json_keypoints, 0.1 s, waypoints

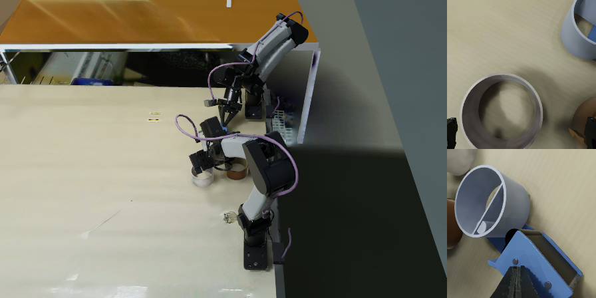R 115 -161 67, 23 63 -74, 42 -75 -51, 0. L 162 65 94, 29 -48 -83, -86 -51 -1, 89. Camera 64 978 1099, 3 -70 -72, -100 -4 0
{"right": {"points": [87.4, -237.1, 155.5, 110.7, -153.5, 72.0, 119.2, -168.5, 61.8]}, "left": {"points": [127.3, 122.2, 193.5, 115.9, 37.0, 93.7, 209.0, 92.9, 94.5]}}

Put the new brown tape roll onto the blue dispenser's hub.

{"right": {"points": [86.0, -239.3, 152.8, 109.7, -159.6, 65.8, 117.9, -175.0, 56.1]}, "left": {"points": [62.5, 117.9, 186.0, 27.1, 39.2, 86.2, 132.6, 68.9, 85.5]}}
